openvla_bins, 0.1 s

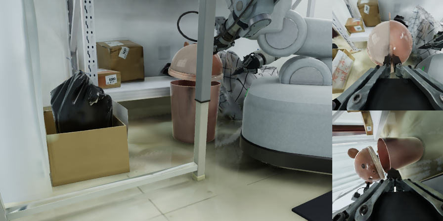R 298 -160 1215, -86 48 -20, 42 87 27, 0. L 157 -204 1001, -27 26 93, 94 -14 31, 6. Camera 415, 0 -97 -24

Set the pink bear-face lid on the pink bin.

128 128 128 128 128 128 0 124 127 134 124 135 129 0
